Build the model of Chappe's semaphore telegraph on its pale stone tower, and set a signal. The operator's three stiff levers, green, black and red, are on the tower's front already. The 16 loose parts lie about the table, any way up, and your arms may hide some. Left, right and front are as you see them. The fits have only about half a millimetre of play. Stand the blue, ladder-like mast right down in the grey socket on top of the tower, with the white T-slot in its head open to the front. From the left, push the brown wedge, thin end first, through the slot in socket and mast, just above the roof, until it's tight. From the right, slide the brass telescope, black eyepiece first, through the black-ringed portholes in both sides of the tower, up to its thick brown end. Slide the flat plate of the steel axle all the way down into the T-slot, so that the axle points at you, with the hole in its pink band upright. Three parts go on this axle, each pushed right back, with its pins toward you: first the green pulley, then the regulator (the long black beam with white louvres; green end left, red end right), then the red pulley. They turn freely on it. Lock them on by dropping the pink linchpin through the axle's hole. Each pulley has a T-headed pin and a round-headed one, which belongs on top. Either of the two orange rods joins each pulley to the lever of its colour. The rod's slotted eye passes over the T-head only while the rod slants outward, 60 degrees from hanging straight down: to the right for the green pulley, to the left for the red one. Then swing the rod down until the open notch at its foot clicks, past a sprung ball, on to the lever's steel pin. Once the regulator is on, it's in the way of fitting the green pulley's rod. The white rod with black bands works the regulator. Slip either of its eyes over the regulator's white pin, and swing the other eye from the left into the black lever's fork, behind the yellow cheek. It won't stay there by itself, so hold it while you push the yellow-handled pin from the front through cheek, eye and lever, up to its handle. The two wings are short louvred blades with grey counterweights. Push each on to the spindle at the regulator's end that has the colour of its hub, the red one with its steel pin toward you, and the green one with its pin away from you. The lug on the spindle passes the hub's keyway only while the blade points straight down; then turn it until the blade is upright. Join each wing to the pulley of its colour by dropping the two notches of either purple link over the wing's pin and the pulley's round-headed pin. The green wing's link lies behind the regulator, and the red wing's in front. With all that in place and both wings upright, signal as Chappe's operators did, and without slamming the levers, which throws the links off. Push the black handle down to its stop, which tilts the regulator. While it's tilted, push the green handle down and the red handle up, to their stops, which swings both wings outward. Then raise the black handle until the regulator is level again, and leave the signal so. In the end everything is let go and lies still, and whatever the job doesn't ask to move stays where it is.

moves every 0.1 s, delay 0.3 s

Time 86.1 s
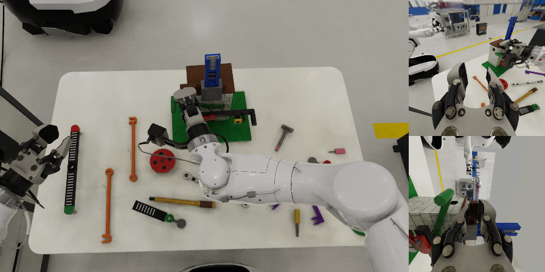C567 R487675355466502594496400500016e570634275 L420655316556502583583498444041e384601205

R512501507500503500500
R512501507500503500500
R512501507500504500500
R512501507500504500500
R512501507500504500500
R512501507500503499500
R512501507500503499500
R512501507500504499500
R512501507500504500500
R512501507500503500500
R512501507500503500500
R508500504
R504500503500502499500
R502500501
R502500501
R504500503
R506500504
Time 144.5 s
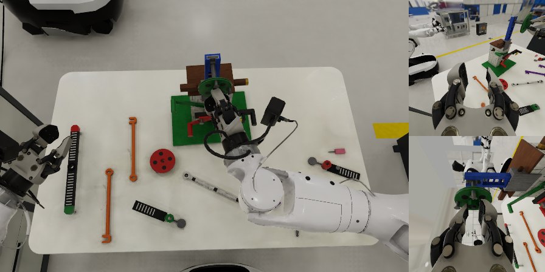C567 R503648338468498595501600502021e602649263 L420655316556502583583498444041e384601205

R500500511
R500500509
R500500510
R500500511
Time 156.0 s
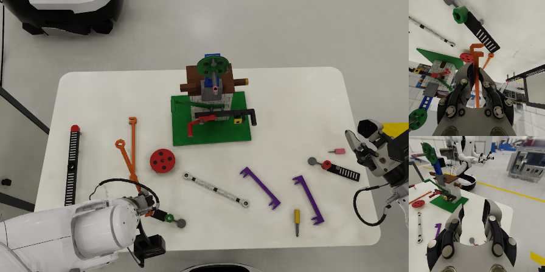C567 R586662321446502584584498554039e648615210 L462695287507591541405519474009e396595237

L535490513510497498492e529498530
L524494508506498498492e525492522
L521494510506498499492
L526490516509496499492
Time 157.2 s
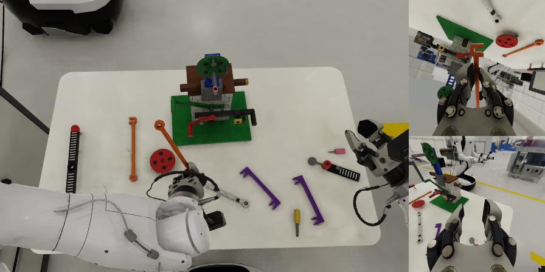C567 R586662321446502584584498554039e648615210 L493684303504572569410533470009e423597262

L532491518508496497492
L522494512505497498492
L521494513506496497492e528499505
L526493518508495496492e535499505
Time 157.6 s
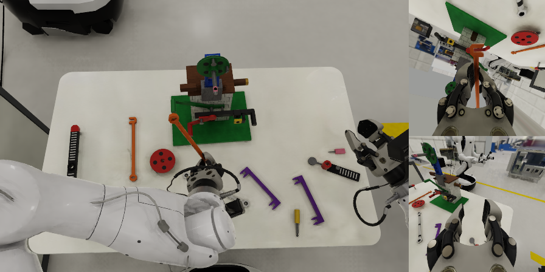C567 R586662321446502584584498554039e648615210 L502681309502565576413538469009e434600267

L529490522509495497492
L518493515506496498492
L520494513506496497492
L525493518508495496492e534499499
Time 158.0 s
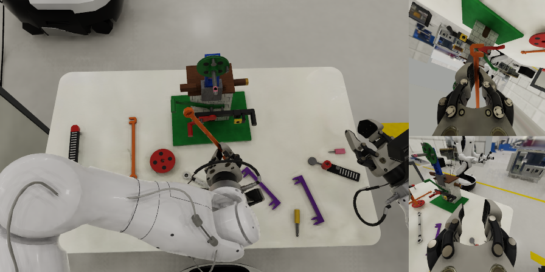C567 R586662321446502584584498554039e648615210 L512678315500557582416545469009e446601269

L530492521508495495492e540499497
L518492516506497498492
L517493517506496496492
L523493520508495493492
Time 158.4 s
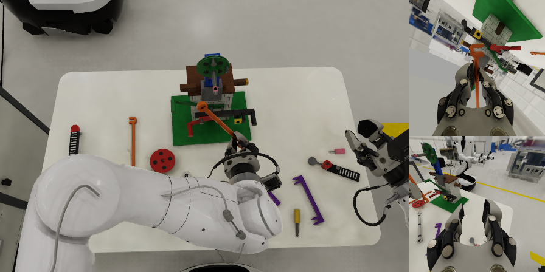C567 R586662321446502584584498554039e648615210 L522676322497548588420551469009e457603270

L528492523509495492492e531512495
L517495514506497495492e522505495
L516495516506498494492
L521494522507498490492
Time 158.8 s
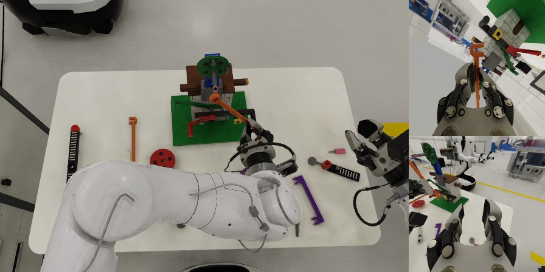C567 R586662321446502584584498554039e648615210 L531672330495539592425560471009e467605269

L523493522507498490492
L517496519506500490492
L514497517505502490492
L511498515504502492492e499518501
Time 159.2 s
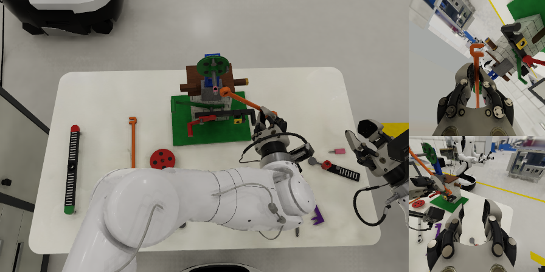C567 R586662321446502584584498554039e648615210 L539669337497530595433570476009e474609268

L510498511504501493492e498518501
L504502505501500495492
L503501505501502495492
L504500507502503495492
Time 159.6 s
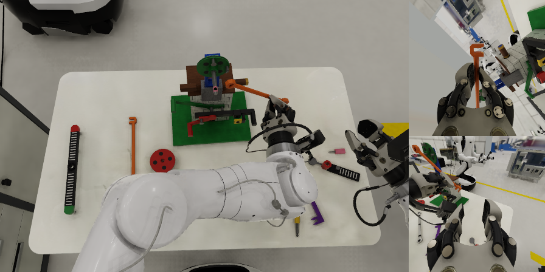C567 R586662321446502584584498554039e648615210 L545667344503522598441579484009e477614268

L502500508502503495492
L502500507502503495492e492512502
L502500507502502496492e492514502
L502503506501503495492
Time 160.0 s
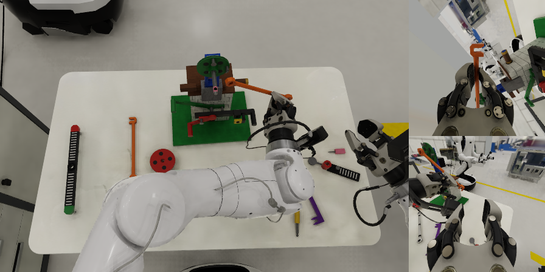C567 R586662321446502584584498554039e648615210 L546667347508519598446584488009e476617268

L501501505502504495492
L498501504501502497492
L500503500
L501502499
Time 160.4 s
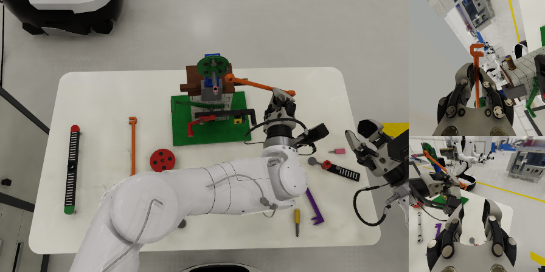C567 R586662321446502584584498554039e648615210 L547666349514514598451587494009e473620269

L501502499
L501502499
hold
hold
hold
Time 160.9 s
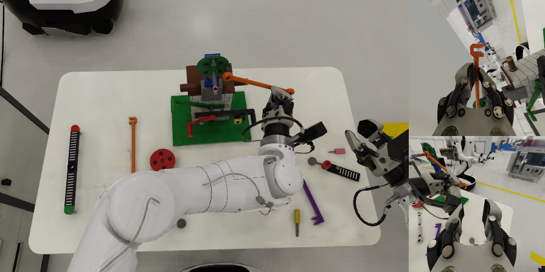C567 R586662321446502584584498554039e648615210 L547667350515514598452588495009e472620269

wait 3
L500499503
L500499506
L499500505
L499500502
Le496503501
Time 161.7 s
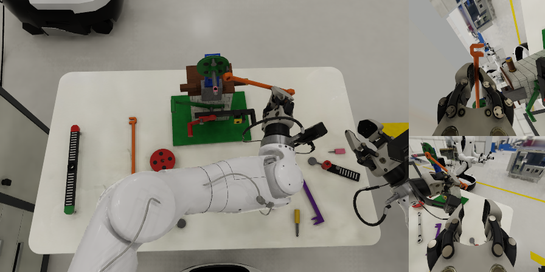C567 R586662321446502584584498554039e648615210 L547667350515514598453588495009e472621269

Le496503501
L499501501
hold
hold
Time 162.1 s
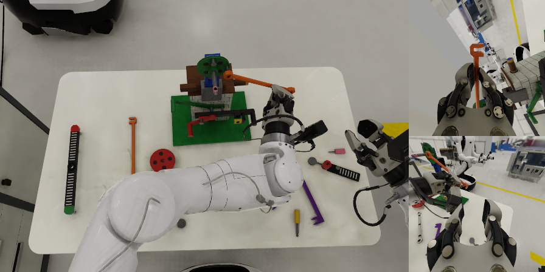C567 R586662321446502584584498554039e648615210 L548667351516514598453588495009e472621269

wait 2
L500500502499501500492
L499500504
L498499505
L499498505
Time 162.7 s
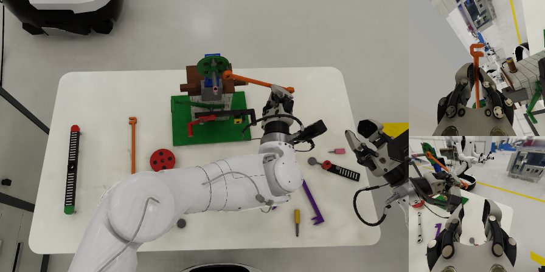C567 R586662321446502584584498554039e648615210 L547667351516514598453588495009e472622269

L499498506
L500499506e496507500
L499499506e496508500
L498501505
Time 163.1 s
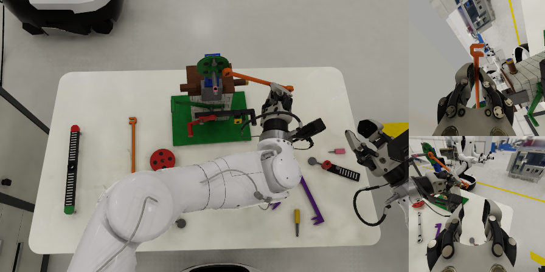C567 R586662321446502584584498554039e648615210 L547667353516515598453588494009e471622269

L499500504
hold
hold
hold
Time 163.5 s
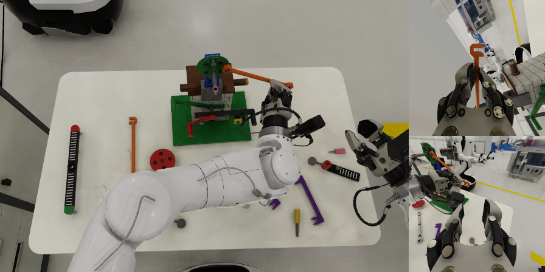C567 R586662321446502584584498554039e648615210 L547667355516515598453588494009e471624269

hold
L498504500499500503492
L496508499499500507492
L491513499499500511492
L489516499499500515492
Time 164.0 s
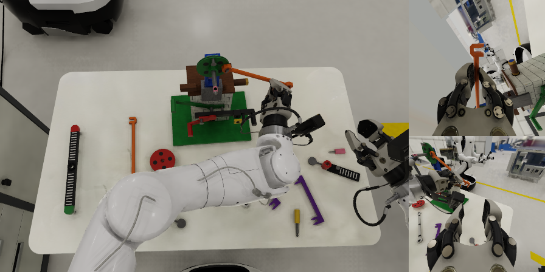C567 R586662321446502584584498554039e648615210 L547667355516515598452588494009e471624269

L486517499499500516492
L486516498499500516492e493504501
L484515498499501516492e491504502
L484516497498501516492
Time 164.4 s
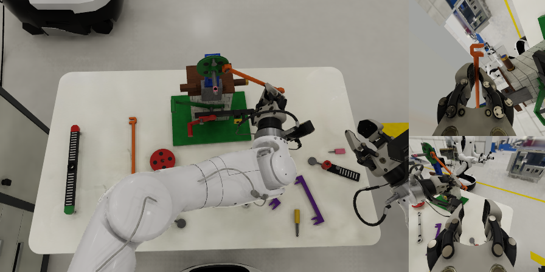C567 R586662321446502584584498554039e648615210 L543673355512520597438578492009e470624269

L483515497499501517492
L482512498499500516492
L480511498499500516492
L480509498499501516492e491498502
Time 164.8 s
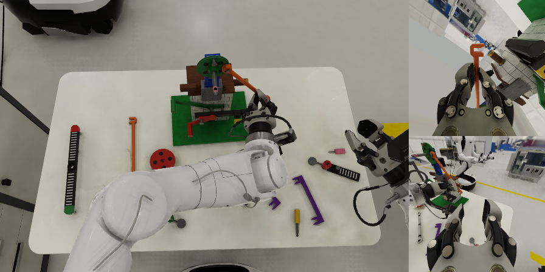C567 R586662321446502584584498554039e648615210 L536679354508525597421560491009e468624269

L480508499499501516492e490498502
L483507498499501513492
L488505498499501510492
L489502499500500508492
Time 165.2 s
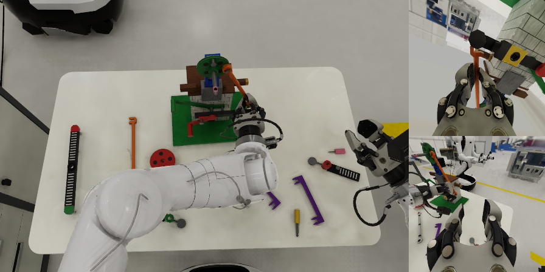C567 R586662321446502584584498554039e648615210 L528684353502528596409540490009e466623270

L490501499500500507492
L491502499500501507492
L492501500500501506492
L494501500500500505492
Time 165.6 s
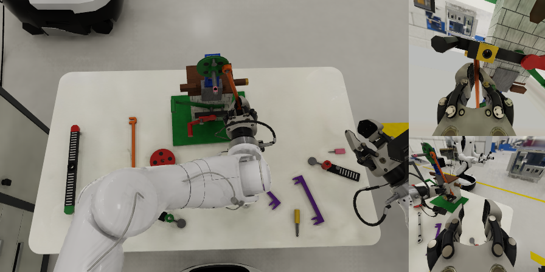C567 R586662321446502584584498554039e648615210 L523686352498530596404527490009e464621270

L494500500500500505492
L493500500500500505492
L495500500500500504492
L498500500
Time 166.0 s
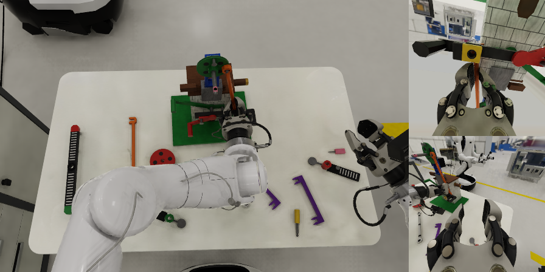C567 R586662321446502584584498554039e648615210 L520687352496530595402519490009e464620270

L499500499e502494500
hold
hold
hold
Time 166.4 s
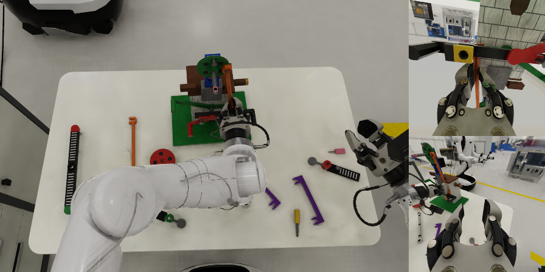C567 R586662321446502584584498554039e648615210 L518687352494530595402515490009e464620270

hold
L498500500500501501492
L496501500499500503492
L495501500499500504492
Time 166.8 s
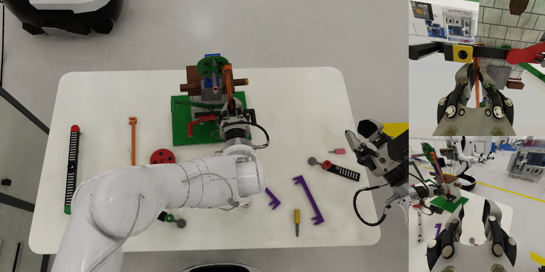C567 R586662321446502584584498554039e648615210 L518687352494530595402514490009e464619270

L495500499500500503492
L495501500500500503492
L495501501501500504492e506494499
L494501501501500504492e507493499
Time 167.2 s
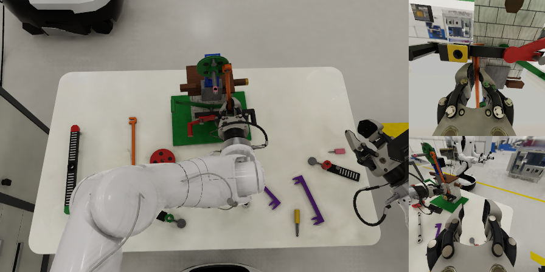C567 R586662321446502584584498554039e648615210 L517687352494530595401511490009e464618271

L494501501500500504492
L494501500500500504492
L493501500500499504492
L491501501500499504492
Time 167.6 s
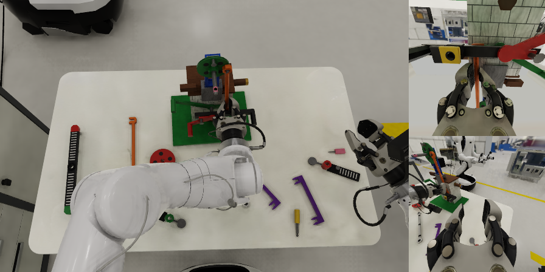C567 R586662321446502584584498554039e648615210 L515687352493529596401507491009e466616270

L492501501499499503492
L492501501
L493502501e504495499
L494502501e505496499
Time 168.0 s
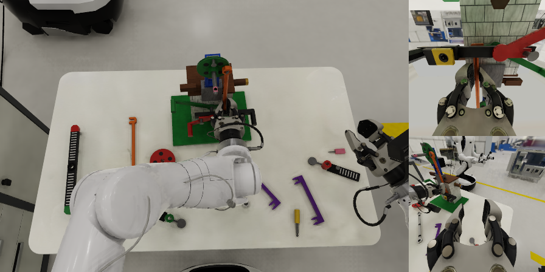C567 R586662321446502584584498554039e648615210 L513687352491529595400502490009e466615270

L494501502
L495501502
L495502501
L494502501
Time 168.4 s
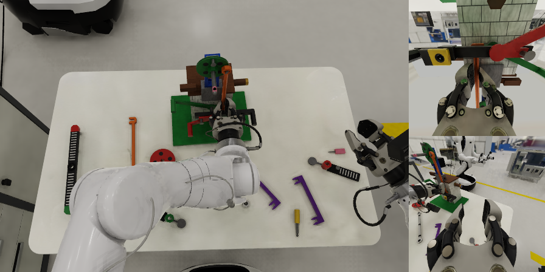C567 R586662321446502584584498554039e648615210 L513687352492529595400502491009e467614270

L494502501
L495501501
L495501501
L495502501
L495502501
L495501502
L495501501
L495502501
L498501501
L500500500500501500492
L500500500500501500518
L500500500500501500518
L500500500499500500515
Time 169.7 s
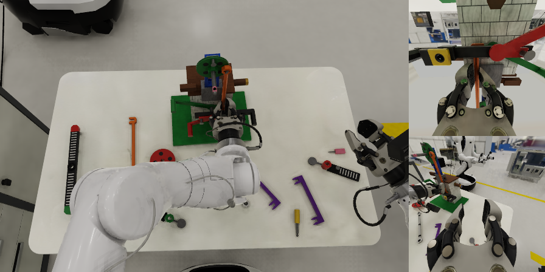C567 R586662321446502584584498554039e648615210 L513687352491529595400501491009e467613270

hold
hold
hold
hold
